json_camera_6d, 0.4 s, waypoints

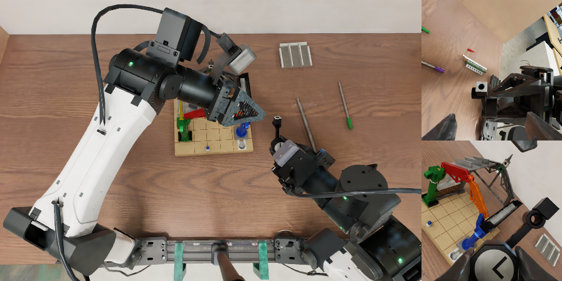R 143 12 519, -49 -61 62, 62 -74 -24, 30. L 80 -60 471, 91 27 32, 17 46 -87, 53. Camera 784, 0 -33 -94
{"right": {"position": [0.143, 0.012, 0.519], "rotation": [-0.607, -0.267, -0.748, 0.625, -0.742, -0.242], "gripper": 0.030}, "left": {"position": [0.080, -0.060, 0.471], "rotation": [0.381, -0.847, -0.371, 0.171, 0.458, -0.872], "gripper": 0.053}}

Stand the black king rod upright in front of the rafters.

{"right": {"position": [0.141, 0.013, 0.507], "rotation": [-0.600, -0.238, -0.764, 0.602, -0.763, -0.235], "gripper": 0.000}, "left": {"position": [0.080, -0.060, 0.471], "rotation": [0.381, -0.847, -0.371, 0.170, 0.459, -0.872], "gripper": 0.052}}
